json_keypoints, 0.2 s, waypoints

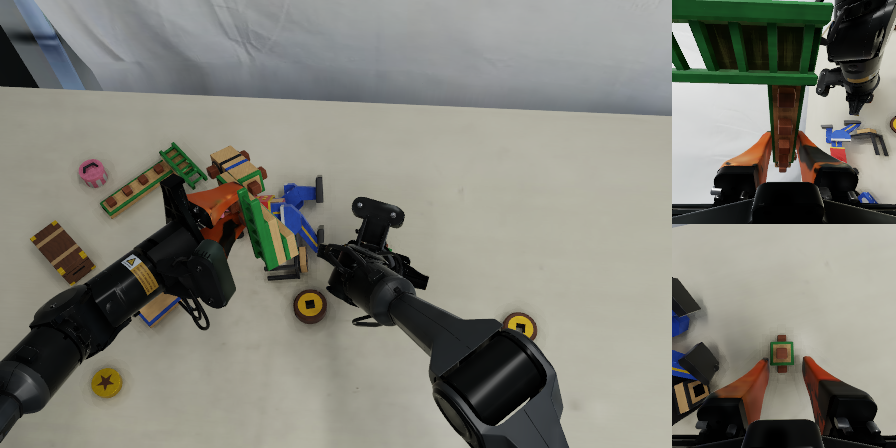R 406 -90 43, 46 -17 -87, -30 -95 3, 45. L 363 94 290, 76 -62 -21, -37 -14 -92, 31. Camera -17 -42 989, 46 2 -89, 4 -100 0
{"right": {"points": [350.3, -69.5, 147.3, 415.5, -58.5, 41.9, 396.3, -120.8, 43.7]}, "left": {"points": [272.3, 168.1, 315.2, 353.9, 90.3, 266.7, 372.6, 97.4, 313.9]}}

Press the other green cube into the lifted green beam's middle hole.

{"right": {"points": [358.3, -72.1, 136.5, 425.0, -58.7, 32.3, 406.0, -121.8, 32.8]}, "left": {"points": [272.3, 167.9, 315.3, 359.6, 92.3, 281.3, 366.9, 95.1, 299.7]}}
